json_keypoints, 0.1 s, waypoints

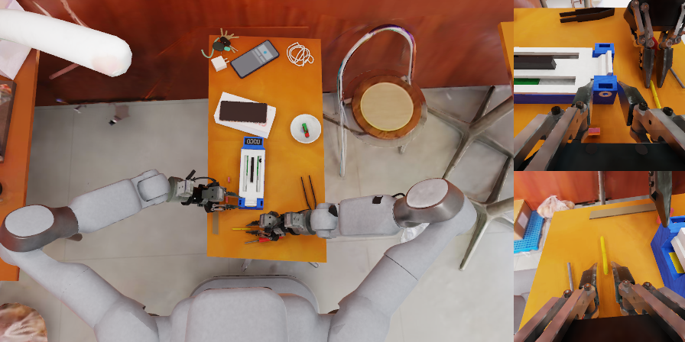R 285 -2 9, 1 77 -64, 100 -1 0, 18. L 366 27 50, -4 -81 -59, -100 5 0, 28. Camera 118 -30 1391, 25 0 -97, -1 -100 0
{"right": {"points": [284.2, -94.3, 86.2, 265.7, -2.2, 9.2, 304.1, -2.6, 9.1]}, "left": {"points": [371.0, 123.6, 120.9, 342.0, 27.9, 50.4, 390.4, 25.3, 50.5]}}

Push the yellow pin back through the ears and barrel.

{"right": {"points": [285.5, -92.2, 86.1, 276.6, -0.5, 8.5, 296.6, -0.8, 8.4]}, "left": {"points": [371.1, 123.0, 121.7, 356.1, 26.8, 50.8, 376.1, 25.7, 50.9]}}
